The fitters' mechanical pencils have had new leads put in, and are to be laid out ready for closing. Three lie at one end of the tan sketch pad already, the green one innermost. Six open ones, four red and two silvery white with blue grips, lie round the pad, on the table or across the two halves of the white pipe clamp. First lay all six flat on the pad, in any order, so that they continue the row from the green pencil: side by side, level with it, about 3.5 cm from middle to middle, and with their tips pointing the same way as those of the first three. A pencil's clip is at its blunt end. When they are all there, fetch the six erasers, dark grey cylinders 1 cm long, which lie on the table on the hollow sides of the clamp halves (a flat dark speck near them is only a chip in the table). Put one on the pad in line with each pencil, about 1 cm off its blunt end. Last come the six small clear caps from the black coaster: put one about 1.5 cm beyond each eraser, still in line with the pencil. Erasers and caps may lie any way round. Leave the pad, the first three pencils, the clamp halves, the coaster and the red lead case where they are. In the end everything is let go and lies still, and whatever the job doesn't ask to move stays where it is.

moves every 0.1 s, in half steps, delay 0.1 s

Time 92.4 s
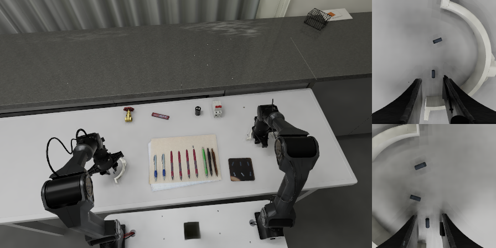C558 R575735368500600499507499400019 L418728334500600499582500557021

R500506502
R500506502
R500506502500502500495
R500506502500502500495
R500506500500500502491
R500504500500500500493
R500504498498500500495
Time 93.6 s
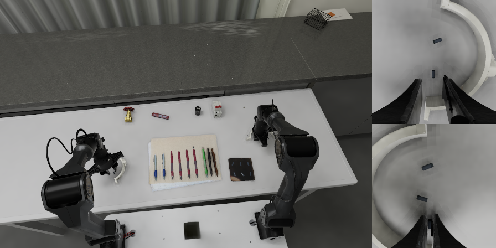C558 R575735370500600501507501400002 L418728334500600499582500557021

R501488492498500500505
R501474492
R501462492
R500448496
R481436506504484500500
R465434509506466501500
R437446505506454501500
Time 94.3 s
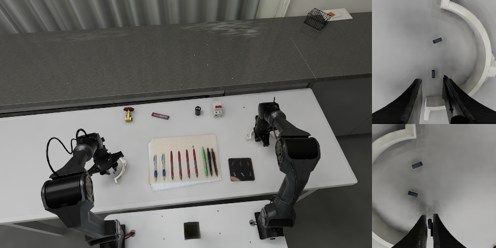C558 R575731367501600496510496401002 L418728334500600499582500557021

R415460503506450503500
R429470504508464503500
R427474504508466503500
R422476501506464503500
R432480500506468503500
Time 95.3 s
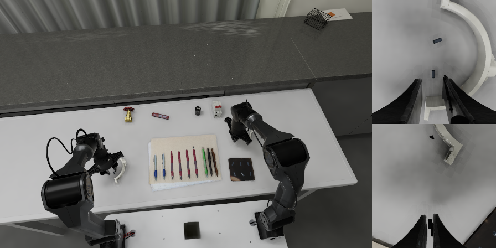C558 R549727365502600497558497419002 L418728334500600499582500557021

R428484502506468505500
R420484499504466502500
R414482501504462504500
R426482500504468504500
R422480499506464505500
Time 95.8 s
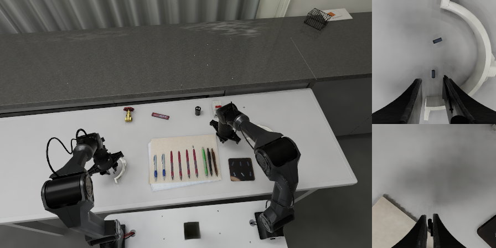C558 R533727364502600498578497437002 L418728334500600499582500557021

R414480499506462505500
R426478500506468505500
R420478497504466504500
R414476497504462504500
R424476499504468504500
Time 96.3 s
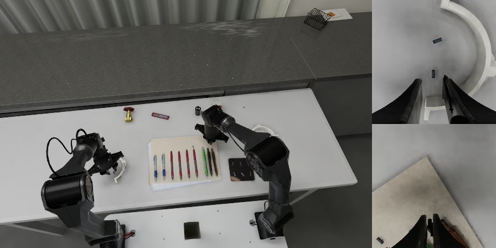C558 R522727363502600498589497454002 L418728334500600499582500557021

R418476497504464504500
R416474495503464506500
R424472495505468506500
R430474496505468506500
R436474496505470506500
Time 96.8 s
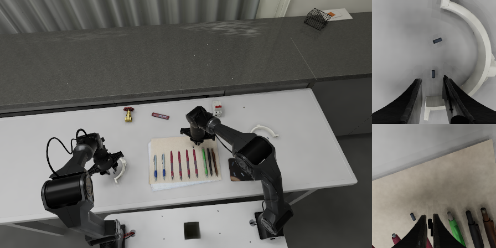C558 R508727362503600498597496476002 L418728334500600499582500557021

R444474499505472506500
R450472498505478508500
R458470498505484508500
R466476499505484508500
R472480502505482508500
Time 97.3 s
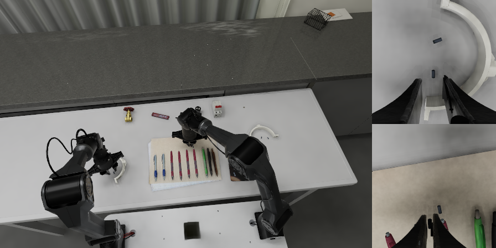C558 R500728361504600498600496492002 L418728334500600499582500557021

R474484502505480506500
R472484504505478508500
R470484503505478508500
R470480503507482511500
R471474506507490511500
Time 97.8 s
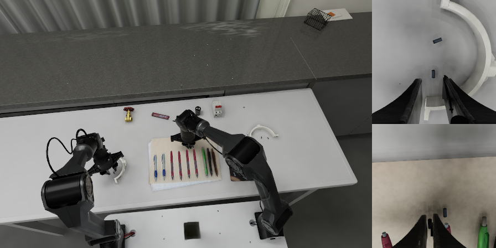C558 R500731360505600496600495504002 L418728334500600499582500557021

R475470506507494511500
R477468506507496511500
R478468504507498511500
R478468504507498511500
R482470504507498509500
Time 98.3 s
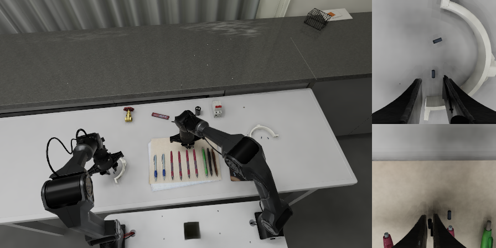C558 R498731361504600497600496507002 L418728334500600499582500557021

R488474505505500506500
R492482503504500504500
R498492502
hold
hold
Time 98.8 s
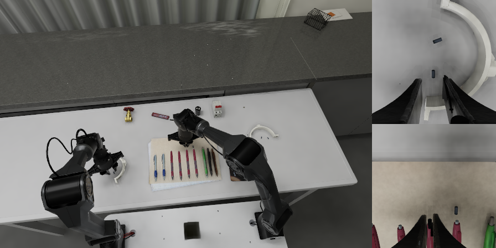C558 R496728361501600499600499507002 L418728334500600499582500557021

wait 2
R500516500 L500514500
R500530500 L500528502
R502536500 L500538502
R502540498 L500542500
R504536498 L502536496
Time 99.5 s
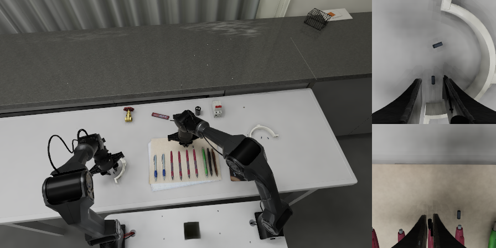C558 R496730361500600501600500507002 L417732335500600499582501557021

R504530498 L502528496
R504522496 L502518498
R504518496 L502512498
R504516496 L502508496
R504516496 L502506496
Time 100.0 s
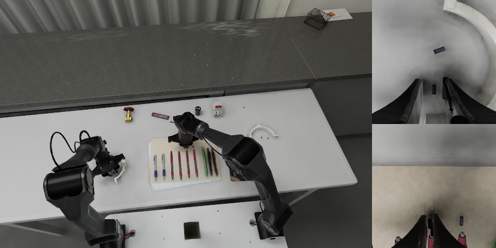C558 R496732361500600501600500507002 L417735335500600499582501557021

R504516496498500498514 L502506496500498500495
R504514496498500498509 L502506496500498500495
R504512498498500498505 L502506496500498500490
R502508498 L502506496500500500491
L502506496500500500493
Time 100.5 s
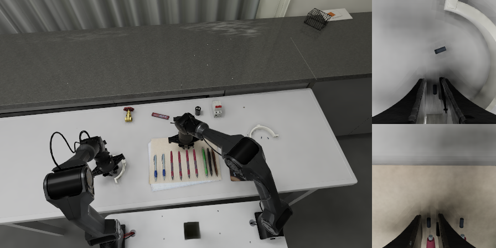C558 R496734361500600500600500508012 L417735335500600499582501557012

L504504496498500500495
L504504496498500500495
L504504496
L504504498
L504504498
L504504498
R502490500 L504490498500498500505
R502478500 L504474498
R502466500 L504462498
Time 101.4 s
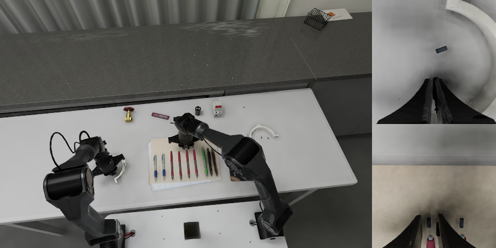C558 R496734361500600500600500508012 L417735334500600499582501557003

R500454502 L502448500
R528450504500504500508 L517440512502508500500
R555450509502510502508 L534436519502514500500
R551458508502508502500 L529452517502512500500
R563470512502508502500 L538466519502510500500
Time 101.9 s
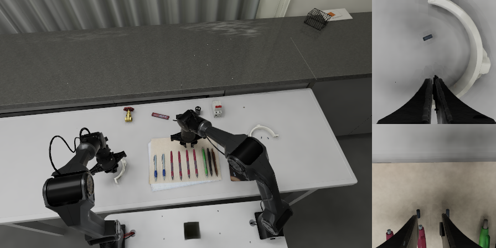C558 R500729361501600499600499504019 L421728335500600498584501554003

R571478510502506500500 L550476522502510502500
R581482511502506500500 L564478530502512502500
R585482515504508502500 L568480530502514502500
R587484518504508502500 L568484530500514502500
R587486518504506502500 L566486530500514502500
